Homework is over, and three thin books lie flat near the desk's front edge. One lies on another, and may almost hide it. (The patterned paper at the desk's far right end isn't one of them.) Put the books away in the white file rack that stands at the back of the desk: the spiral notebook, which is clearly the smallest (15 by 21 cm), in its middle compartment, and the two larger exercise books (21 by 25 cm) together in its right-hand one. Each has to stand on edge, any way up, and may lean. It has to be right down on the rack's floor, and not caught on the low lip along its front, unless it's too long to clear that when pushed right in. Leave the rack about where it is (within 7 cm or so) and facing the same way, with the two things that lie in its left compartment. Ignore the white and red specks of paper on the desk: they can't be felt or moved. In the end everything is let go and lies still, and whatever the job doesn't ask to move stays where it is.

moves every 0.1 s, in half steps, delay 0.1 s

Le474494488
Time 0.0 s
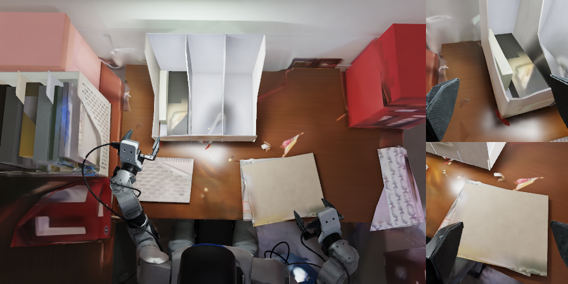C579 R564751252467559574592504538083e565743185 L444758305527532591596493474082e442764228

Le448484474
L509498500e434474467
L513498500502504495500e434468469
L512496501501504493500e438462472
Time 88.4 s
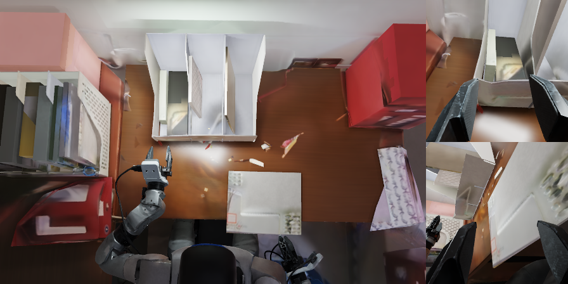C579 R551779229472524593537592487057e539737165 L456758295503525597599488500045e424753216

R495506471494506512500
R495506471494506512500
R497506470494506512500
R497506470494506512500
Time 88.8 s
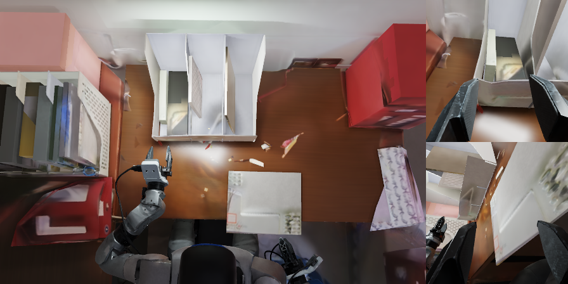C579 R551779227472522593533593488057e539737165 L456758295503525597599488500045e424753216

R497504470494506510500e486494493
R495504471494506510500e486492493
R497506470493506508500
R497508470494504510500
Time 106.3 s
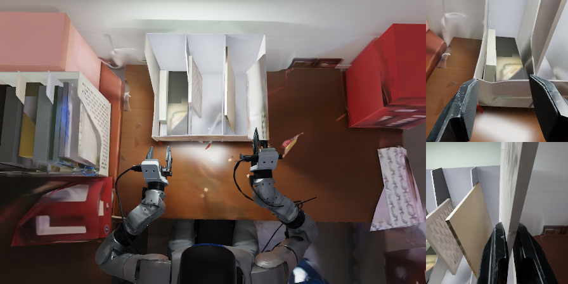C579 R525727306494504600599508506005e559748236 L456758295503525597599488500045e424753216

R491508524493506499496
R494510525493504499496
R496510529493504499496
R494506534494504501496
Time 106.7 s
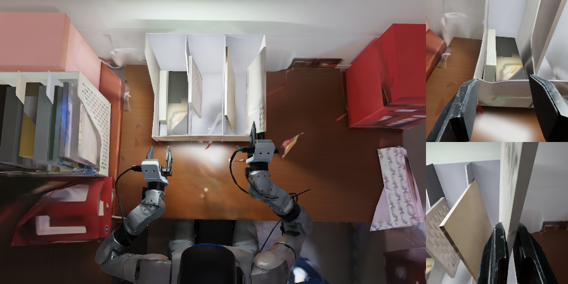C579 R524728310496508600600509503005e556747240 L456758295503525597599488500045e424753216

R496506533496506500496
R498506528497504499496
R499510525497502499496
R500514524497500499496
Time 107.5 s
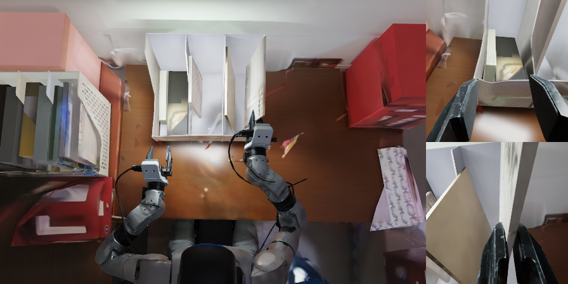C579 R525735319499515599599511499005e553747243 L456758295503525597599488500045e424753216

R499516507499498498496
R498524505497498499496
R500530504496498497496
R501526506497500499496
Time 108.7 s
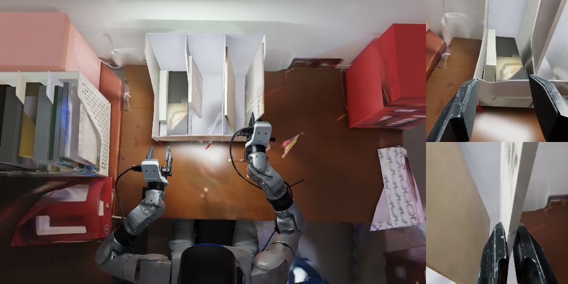C579 R526751321498524597599511499005e553750240 L456758295503525597599488500045e424753216

R495514504499498498496
R495512503
R495510503
R495506503502500499496
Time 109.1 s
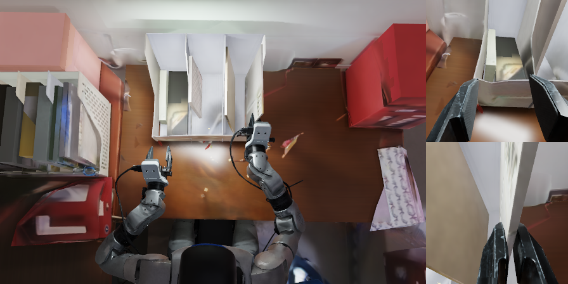C579 R527755321498526597599511500005e552751239 L456758295503525597599488500045e424753216

R495506503
R494506501
R496504500
R496504500
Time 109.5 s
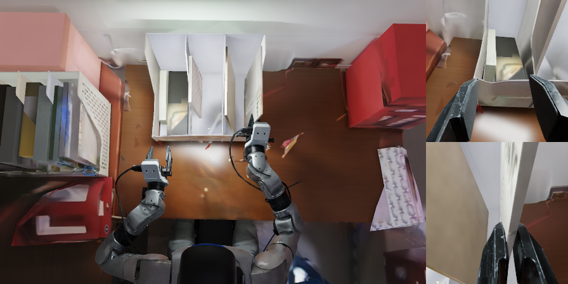C579 R526757321498526596599511499005e552752239 L456758295503525597599488500045e424753216

R496504502
R496504502
R495504503
R494504501
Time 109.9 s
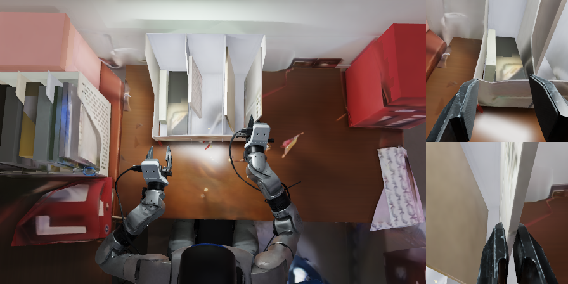C579 R526758321498526597599511499005e552752238 L456758295503525597599488500045e424753216

R496506500
R496508500
R496512500
R495514498
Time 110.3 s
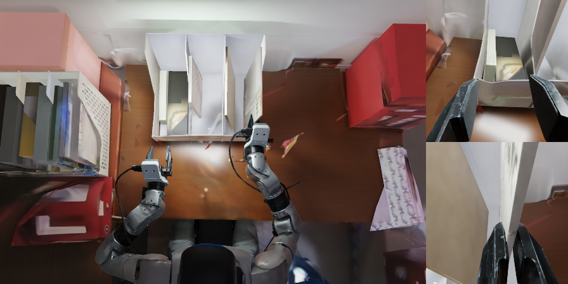C579 R526759322498524597599511499005e551753238 L456758295503525597599488500045e424753216

R496514497
R496512497
R495510498
R494512496
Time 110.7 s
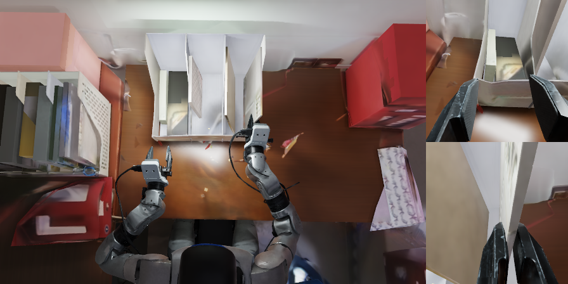C579 R526759322498523597599512500005e551753238 L456758295503525597599488500045e424753216

R494512496
R496510497
R496510497
R496510497
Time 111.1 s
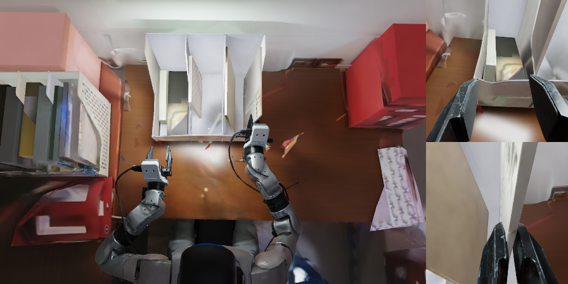C579 R526759322498523597599511500005e551753237 L456758295503525597599488500045e424753216

R498508496
R498508496
R499508498
R497508499
R499506498
R499506498
R499506498
R499506498
R499506498
R499504498
R499504498
R499504498
R499504498
R500504500
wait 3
R501502497498500501540
R500500496498500501540
R502474490507502506529
R502454486512500506510
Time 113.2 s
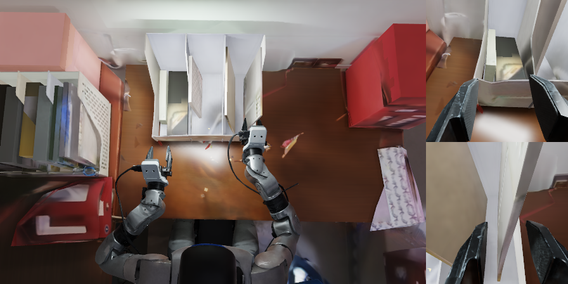C579 R526764319498530595600508500043e551754236 L456758295503525597599488500045e424753216

R503454479512500506500
R503458488512502506500
R500460487512502506500
R503462483511502504500
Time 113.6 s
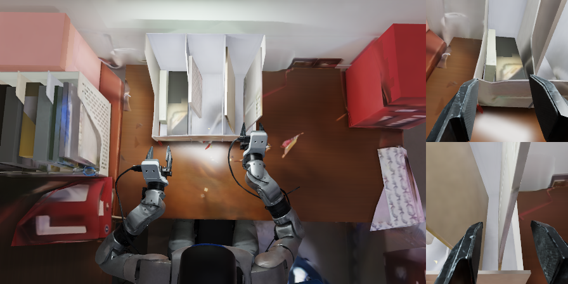C579 R526762314497529596600508500044e553755233 L456758295503525597599488500045e424753216

R503464479511500504500
R502462481512502506500
R502464486512502506500
R503464488512502506500
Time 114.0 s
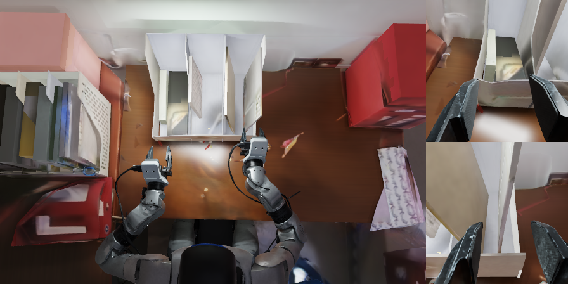C579 R526761310497529596600508500044e555755230 L456758295503525597599488500045e424753216

R505466491511502504500
R503466492511502504500
R503468492509502505500
R503470492510502506500
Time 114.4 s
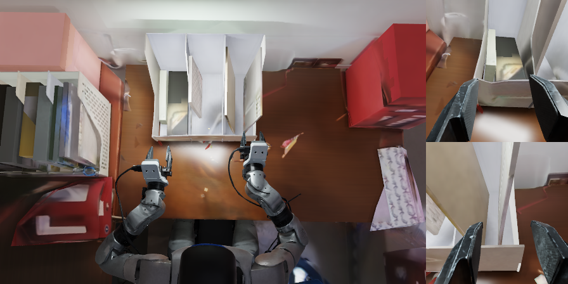C579 R525761307497529596600508500044e556756229 L456758295503525597599488500045e424753216

R504470494510502506500
R505470496511502504500
R505468496511502504500
R505470496509502505500
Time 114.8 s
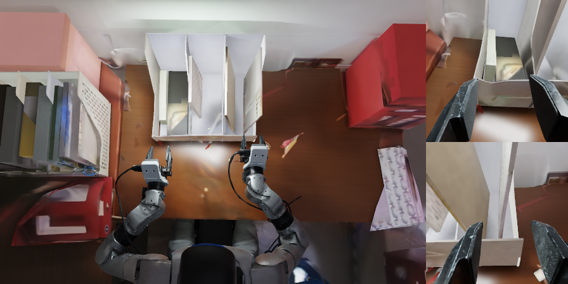C579 R526760305497528596600508500044e556756227 L456758295503525597599488500045e424753216

R505472496509500505500
R505472496509502505500
R505472496509502505500
R503472496509502505500
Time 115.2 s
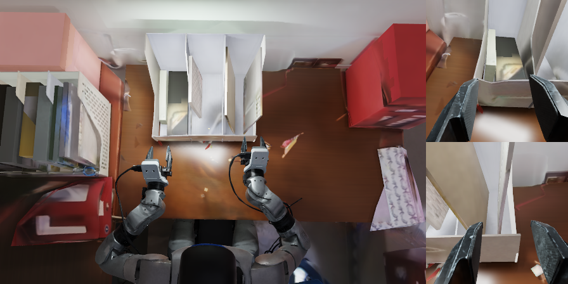C579 R526760304497529596600508501044e557756226 L456758295503525597599488500045e424753216

R503474496509502505500
R505472496509502505500
R505472496509502505500
R505474496509502505500
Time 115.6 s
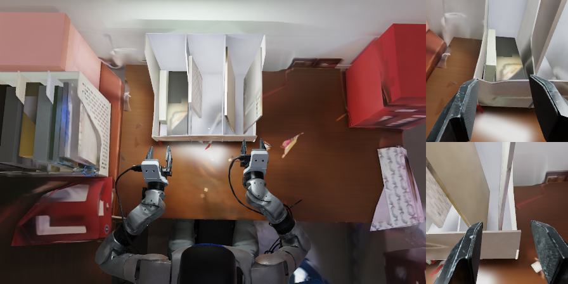C579 R526759302497529596600508501044e557756225 L456758295503525597599488500045e424753216

R504474500509502505500
R504474505511502504500
R505474506509502505500
R505476506509502505500
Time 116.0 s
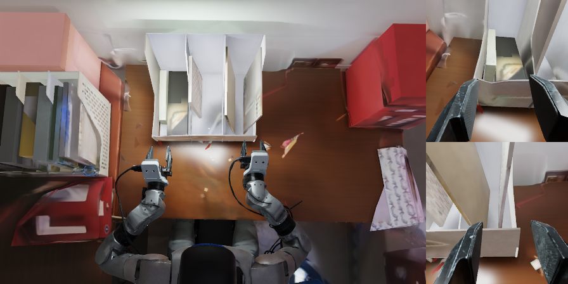C579 R526759301497529596600508501044e557756225 L456758295503525597599488500045e424753216

R504476505509502505500
R503478505509502505500
R502486504505500502500
R501492502
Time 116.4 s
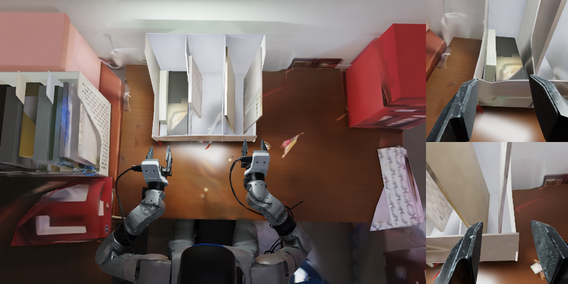C579 R526757302498526597599510500044e558756225 L456758295503525597599488500045e424753216

R498496501
R498498501
hold
hold
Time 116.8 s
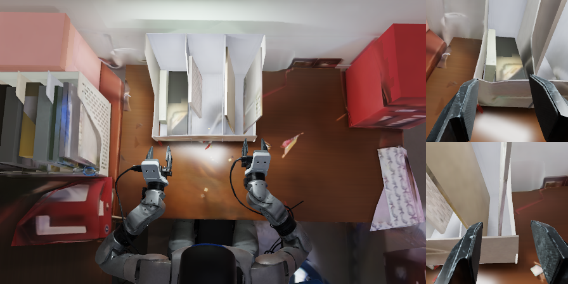C579 R526756302497525597599510500044e558756225 L456758295503525597599488500045e424753216

hold
hold
hold
hold
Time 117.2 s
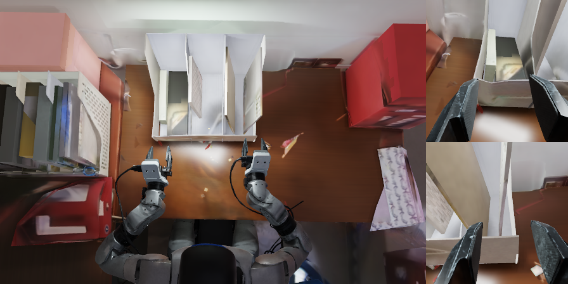C579 R526756302497525597599510500044e558756225 L456758295503525597599488500045e424753216

hold
hold
hold
hold
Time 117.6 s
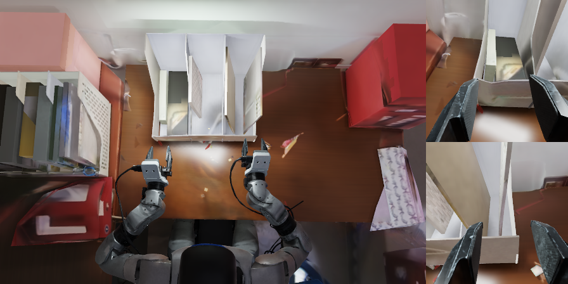C579 R526756302497525597599510500044e558756225 L456758295503525597599488500045e424753216

hold
hold
hold
hold
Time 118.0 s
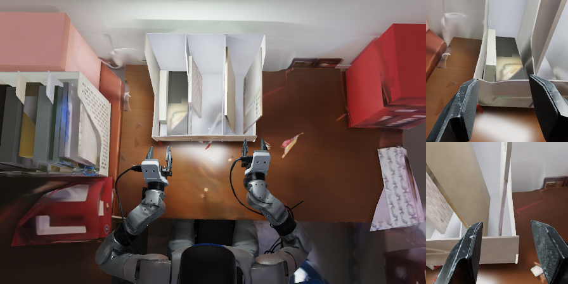C579 R526756302497525597599510500044e558756225 L456758295503525597599488500045e424753216

done
